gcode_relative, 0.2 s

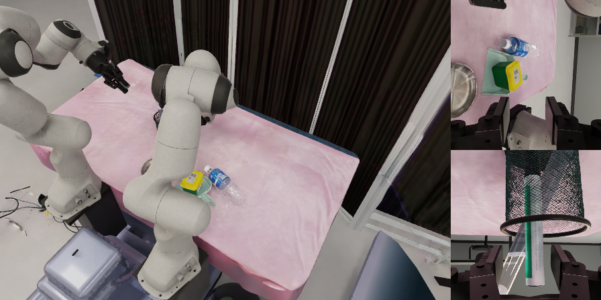R 466 166 130, -27 85 -46, -95 -30 1, 40. L 314 249 322, 5 -86 -50, 3 -50 86, 30. Camera -312 -667 1160, 53 37 -76, 58 -82 0

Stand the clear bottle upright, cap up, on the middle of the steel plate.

T1 G91 G1 X4.9 Y-16.5 Z23.7 A0.0 B0.0 C0.0 S39.7
T2 G91 G1 X0.0 Y0.0 Z0.0 A0.0 B0.0 C0.0 S29.7
